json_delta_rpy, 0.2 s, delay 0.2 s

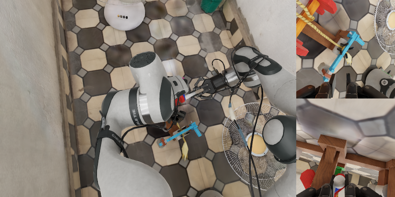R 545 -248 101, -13 86 -49, -92 -29 -26, 20. L 404 -61 289, -35 -32 -88, -51 -72 46, 23. Camera 308 115 1003, 27 -14 -95, -21 -97 8

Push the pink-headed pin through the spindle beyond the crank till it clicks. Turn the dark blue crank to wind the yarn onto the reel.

{"right": {"position": {"x": -1.1, "y": -0.5, "z": 4.1}, "grip": 0.00}}
